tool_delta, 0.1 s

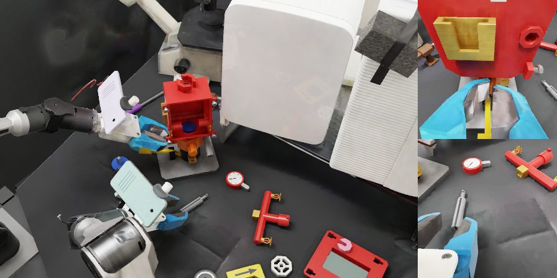R -77 1082 644, 65 56 51, 62 -1 -78, 33. L -112 1019 827, 84 50 19, 22 0 -98, 9. Camera 1119, 0 78 63, 100 0 0

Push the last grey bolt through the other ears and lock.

R492497512500498501501 L500500500500500500491
